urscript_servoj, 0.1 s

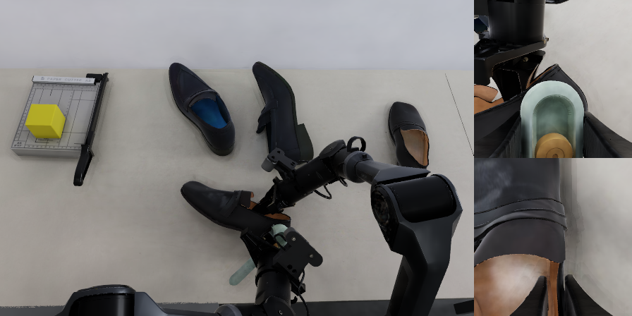R joints 12 119 -60 59 61 -79, 289 -90 40, -22 71 -66, 63 -41 -65, 13. L joints -84 118 -72 67 52 -79, 196 -113 99, 73 -20 -65, -59 -67 -45, 42. Camera -11 3 859, 47 -5 -88, -4 -100 4
servoj([0.2064, 2.0835, -1.0516, 1.0342, 1.0664, -1.3733]) # right
rq_move(222) # right
servoj([-1.4614, 2.0547, -1.2510, 1.1764, 0.9019, -1.3782]) # left
rq_move(147) # left

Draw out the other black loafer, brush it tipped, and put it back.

rq_move(255) # right
servoj([-1.4165, 2.0291, -1.2157, 1.1763, 0.8633, -1.3757]) # left
rq_move(255) # left
